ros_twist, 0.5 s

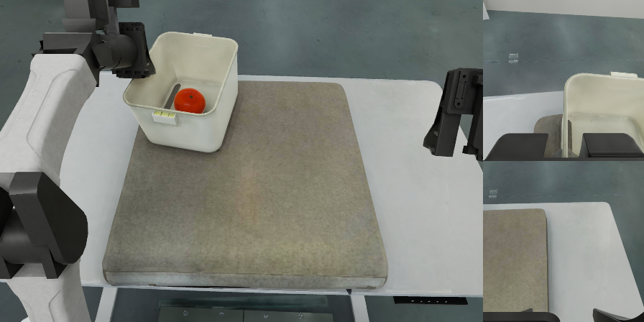R 336 -258 271, 73 -3 -68, -1 -100 2, 73. L 579 262 158, 82 -17 -55, -11 -98 14, 4. Camera 52 22 611, 56 4 -83, 8 -100 1

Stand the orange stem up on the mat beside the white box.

right_twist: {linear: {x: 0.000, y: 0.000, z: 0.000}, angular: {x: 0.00, y: 0.00, z: 0.00}}
right_gripper: {position: 0.073}
left_twist: {linear: {x: 0.001, y: -0.001, z: -0.001}, angular: {x: 0.00, y: 0.01, z: 0.00}}
left_gripper: {position: 0.029}
